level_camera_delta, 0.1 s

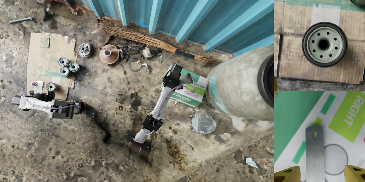R 280 1297 117, 51 86 2, 15 -7 -99, 44. L -610 1338 53, 5 91 40, 100 -4 -2, 86. Camera 1467, 0 100 5, 100 0 0

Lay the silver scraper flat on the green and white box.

R501469502508501494501 L499496501501502503501
